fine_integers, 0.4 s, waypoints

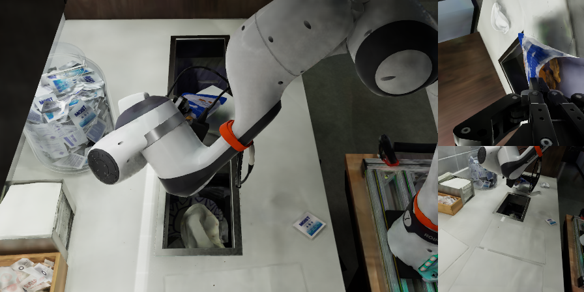R 547 -221 128, -31 -83 -45, 39 32 -86, 4. Camera 442 521 901, 2 -64 -77, -100 -4 0
54650,-22106,12770,-7963,-25088,16096,383

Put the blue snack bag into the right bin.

53232,-36241,17492,-701,-27475,13180,4
